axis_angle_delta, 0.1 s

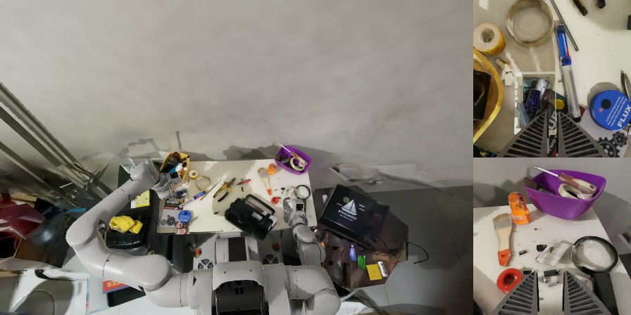R 421 -281 44, 77 -4 -64, -8 -100 -4, 35. L 478 303 55, 6 -16 -99, -94 -35 0, 12. Camera -82 -3 1302, 53 -2 -85, -6 -100 -2

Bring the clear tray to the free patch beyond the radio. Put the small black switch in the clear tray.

right position: 0.0 0.0 0.0; gripper: 3.6
left position: 0.0 -0.2 0.0; rotation: -0.77 -0.10 -0.64 0.3; gripper: 1.3
